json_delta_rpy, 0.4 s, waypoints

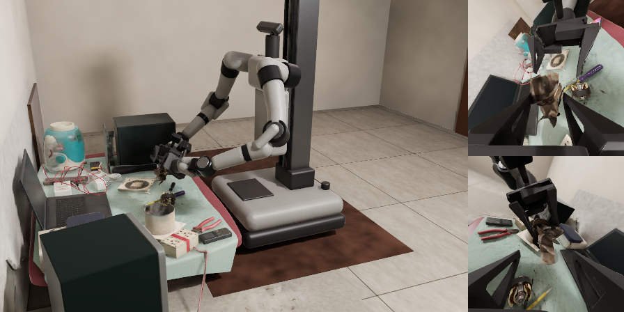R 497 -44 195, 40 90 -16, 85 -30 43, 89. L 510 22 206, 30 -88 -37, -77 0 -64, 55. Base. Camera 885 1693 873, -35 -87 -34, -93 37 0

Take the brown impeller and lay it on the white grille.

{"right": {"position": {"x": 8.0, "y": 18.2, "z": -4.1}}, "left": {"position": {"x": -0.1, "y": -0.1, "z": -0.2}, "grip": 0.16}}
